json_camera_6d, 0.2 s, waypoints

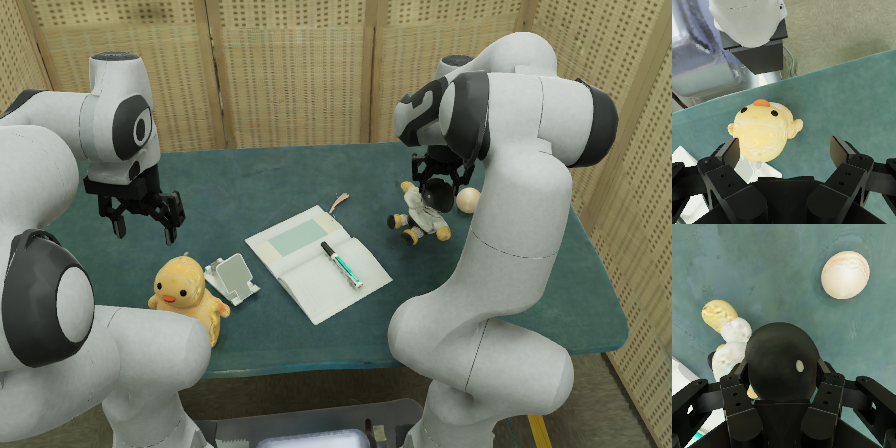R 233 -77 1417, -1 72 69, 99 9 -8, 57. L -337 23 1105, -4 82 57, -98 -13 13, 85. Camera 1077, 1 -71 -70
{"right": {"position": [0.233, -0.077, 1.417], "rotation": [0.115, -0.689, 0.715, 0.993, 0.086, -0.076], "gripper": 0.057}, "left": {"position": [-0.337, 0.023, 1.105], "rotation": [-0.181, 0.552, -0.814, -0.983, -0.131, 0.129], "gripper": 0.085}}

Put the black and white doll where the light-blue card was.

{"right": {"position": [0.246, -0.052, 1.394], "rotation": [0.115, -0.692, 0.713, 0.993, 0.087, -0.075], "gripper": 0.017}, "left": {"position": [-0.337, 0.023, 1.105], "rotation": [-0.181, 0.552, -0.814, -0.983, -0.131, 0.130], "gripper": 0.085}}
